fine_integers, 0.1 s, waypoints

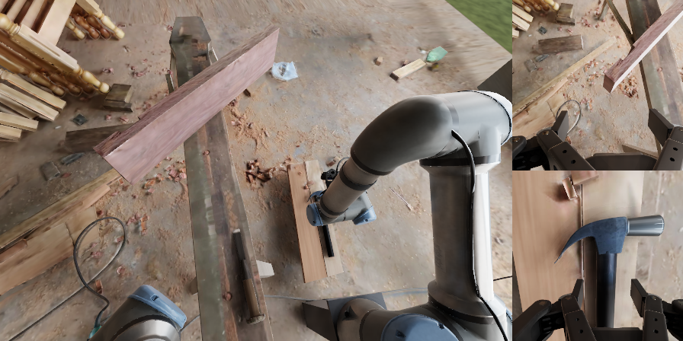R 432 -408 161, 0 0 -100, -5 -100 0, 56. L 376 372 851, 48 1 -88, 0 -100 -1, 88. Camera 153 20 1118, 45 -13 -89, -13 -99 8
43182,-40831,16130,31364,-710,-21,5582,37592,37243,85098,-30290,7,-7768,8759

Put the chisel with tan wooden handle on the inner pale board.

42443,-38721,22130,31416,-935,-127,5601,37592,37242,85102,-30289,6,-7769,8760
